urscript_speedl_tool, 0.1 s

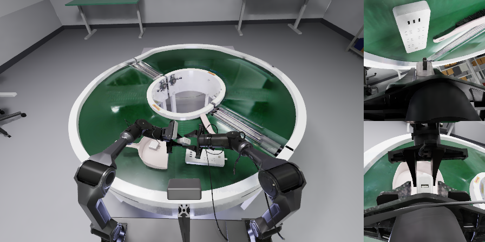R -1 647 465, -90 35 26, 16 -30 94, 49. L -31 658 473, 83 54 12, 8 -32 94, 28. Camera 837, -2 73 68, 100 3 0

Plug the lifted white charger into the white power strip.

speedl(in_tool([-0.004, -0.005, 0.002, 0.05, -0.02, -0.02]), a=5) # right
rq_move(234) # right
speedl(in_tool([0.000, 0.000, 0.000, 0.00, 0.00, 0.00]), a=5) # left
rq_move(255) # left
